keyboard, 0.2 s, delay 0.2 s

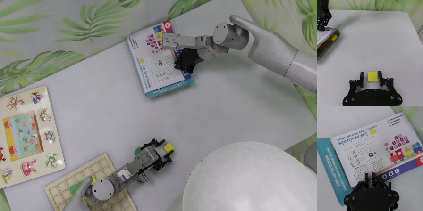R 66 1073 425, -52 86 3, 1 -2 100, 8. L 19 1091 148, 70 45 55, 61 1 -79, 35. Camera 1124, 0 97 26, 100 0 0

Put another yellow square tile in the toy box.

R> s1 z2 L> d1 f6 s2 e1
